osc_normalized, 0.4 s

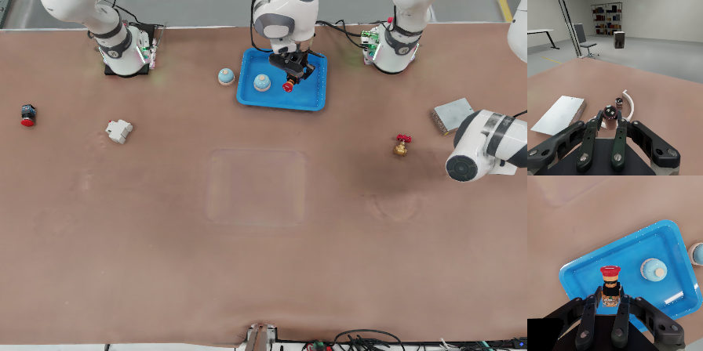R 139 129 84, 0 0 -100, -49 -87 0, 36. L 449 748 121, -41 71 -57, 87 50 0, 29. Camera 864 33 1039, -34 -1 -94, 0 100 -2

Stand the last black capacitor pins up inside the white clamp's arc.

[-0.005, 0.014, -0.098, 0.000, 0.003, -0.001, 1.00, -0.052, 0.108, -0.066, 0.000, 0.000, 0.000, 1.00]
